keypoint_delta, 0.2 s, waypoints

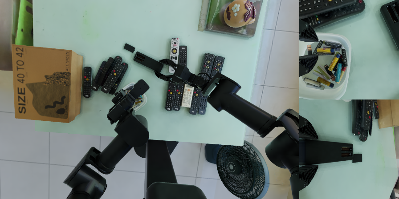R 53 765 70, -74 57 35, 43 0 90, 51. L -121 727 -75, -8 99 10, 67 13 -73, 27. Camera 788, 0 99 -13, 100 0 0

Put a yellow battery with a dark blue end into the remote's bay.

R500500500518500537482500462 L499502499497499501503501495
